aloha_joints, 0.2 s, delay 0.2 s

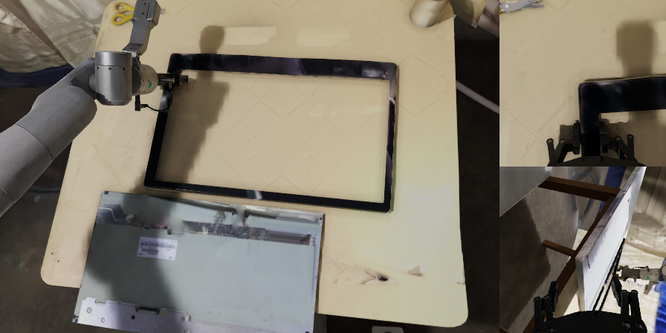R joints 24 73 -126 -95 -61 30 -50, 88 -219 22, 46 76 -46, 4 50 86, 68. L joints -54 8 71 -40 -83 37 28, 617 111 16, 48 -5 -88, -9 -100 1, 23. Camera 152 -202 857, 29 14 -95, 4 -99 -13
[-0.938, 0.142, 1.232, -0.695, -1.450, 0.639, 0.492, 0.33, 0.427, 1.278, -2.199, -1.659, -1.056, 0.524, -0.869, 0.96]

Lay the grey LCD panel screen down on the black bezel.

[-0.938, 0.142, 1.232, -0.695, -1.450, 0.639, 0.492, 0.00, 0.431, 1.233, -2.186, -1.651, -1.044, 0.523, -0.843, 0.88]
